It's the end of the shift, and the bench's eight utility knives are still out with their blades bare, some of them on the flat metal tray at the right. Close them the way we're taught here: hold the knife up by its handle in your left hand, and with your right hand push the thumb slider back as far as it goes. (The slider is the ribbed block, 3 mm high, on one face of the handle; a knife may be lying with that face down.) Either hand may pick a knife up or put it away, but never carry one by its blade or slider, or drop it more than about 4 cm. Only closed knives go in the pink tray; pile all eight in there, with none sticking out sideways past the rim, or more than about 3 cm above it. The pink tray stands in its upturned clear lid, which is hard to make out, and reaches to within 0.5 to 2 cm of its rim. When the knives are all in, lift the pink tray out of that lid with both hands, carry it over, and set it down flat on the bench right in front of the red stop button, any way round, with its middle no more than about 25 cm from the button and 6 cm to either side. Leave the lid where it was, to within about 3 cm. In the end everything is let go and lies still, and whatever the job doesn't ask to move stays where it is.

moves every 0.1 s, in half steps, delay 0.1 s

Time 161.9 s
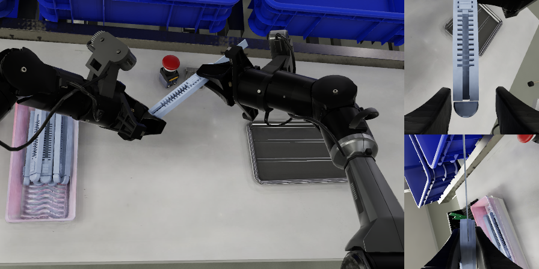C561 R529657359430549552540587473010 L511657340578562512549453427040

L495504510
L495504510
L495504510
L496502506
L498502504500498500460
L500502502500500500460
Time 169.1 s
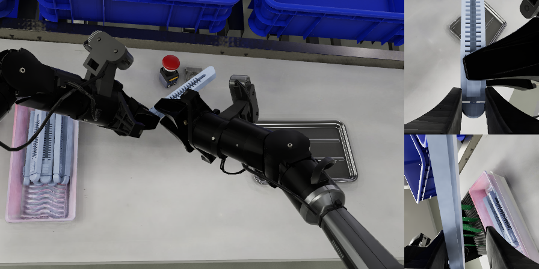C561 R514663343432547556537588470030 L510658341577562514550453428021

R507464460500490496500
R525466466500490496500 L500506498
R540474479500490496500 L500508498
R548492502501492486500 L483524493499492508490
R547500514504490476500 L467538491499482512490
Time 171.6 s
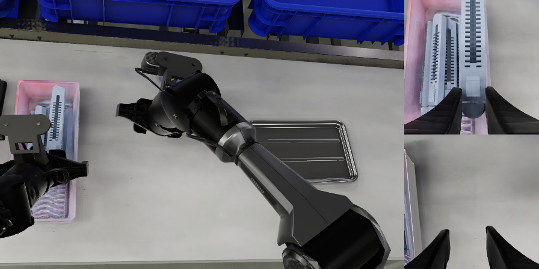C561 R509682348480592535598521499030 L470688337512578561599484501021

R498482526516494495500 L464534503502500528490
R498482526516494495500 L467528506502502526490
R498482526516494495500 L465528505502502526490
R498482526516494495500 L465528505502502528490
R498484524516494497500 L464528503502502528490
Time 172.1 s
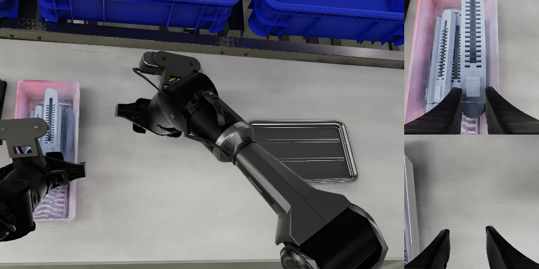C561 R509681349482591537598520501030 L469690336508578562599485506021

R497488518512496499500 L468526504502504528490
R497492512508498501500 L469522506502506526490
R498496506 L473520506502508526490
R500496502 L473520506504508526490
L473520508504508526490
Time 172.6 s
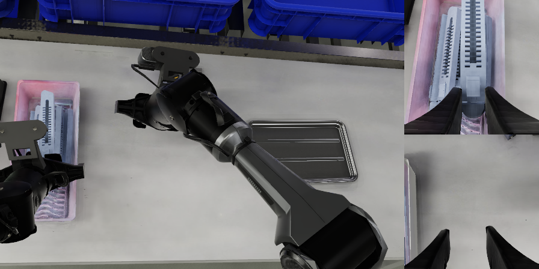C561 R509680351481589541598519503030 L468691336506579561599486508021

L473518508502508526490
L477512508502508522490
L483504507503506516490
L489500507503506510490
L494498506504504506490
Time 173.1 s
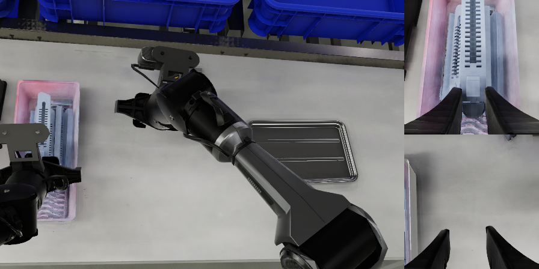C561 R509680351481589541598519503030 L466694336501579561600495505021

L496498504
hold
hold
hold
hold
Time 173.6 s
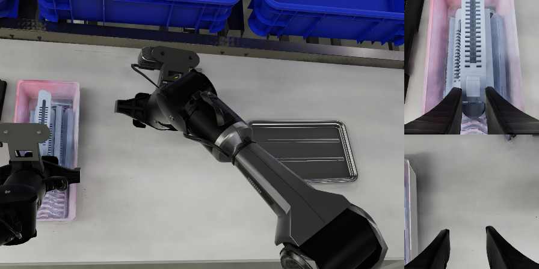C561 R509680351481589541598519503030 L465694337500578562600497503021

hold
hold
hold
L500518500500502500490
L502536500500506500490
L502550500
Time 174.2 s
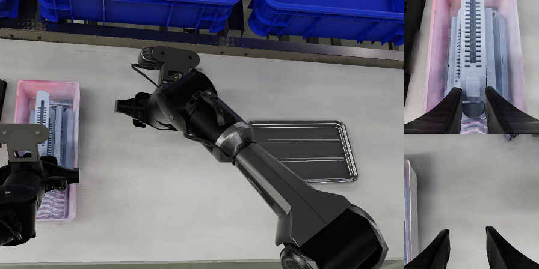C561 R509680351481589541598519503030 L464696337499578562600498504021

L506552500
L506534500
L504516500
hold
hold
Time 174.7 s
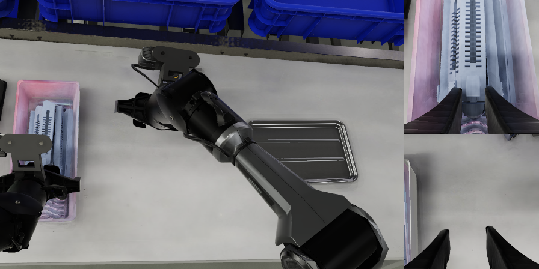C561 R509680351481589541598519503030 L465703337502578562600497500021

R480508502
R460516505
R437524509 L498500500500498502514
R425532512 L498500500500498502511
R423534512500500498493 L488480501496496502508
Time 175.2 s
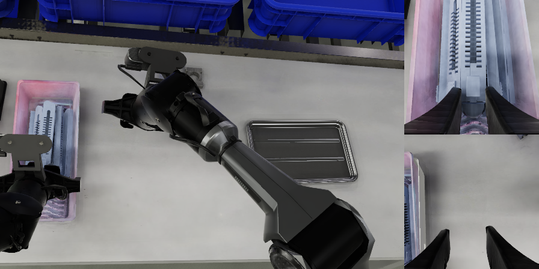C561 R502682352481589541598520503030 L466703337502578562600497501026

R427532512500500498493 L478460502492494503500
R435526511 L461462507486494503500
R443524510 L449470510482492499500
R453520506 L453480510481496492500
R460516505 L461480513481500488500
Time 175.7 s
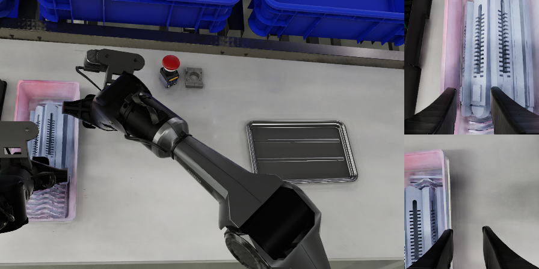C561 R485689354480589541598520504024 L456699338496585553600500508031

R470510504 L476470522489504481494
R480504504 L490462529496508478494
R490500503 L499458534504510476500
R494498504 L505458537508510477500
R498496502 L510462533510508481500
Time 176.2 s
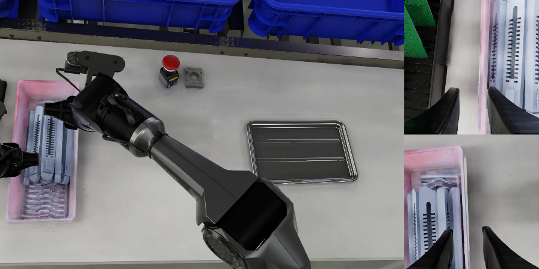C561 R480692354480589541598520503024 L449697339503590543599493508025

R494496502 L514466531513504485500
R492498503 L518470527515502489500
R490498503 L518472527515502491500
R496496502 L518472527515502491500
R496494502 L518472527515502491500
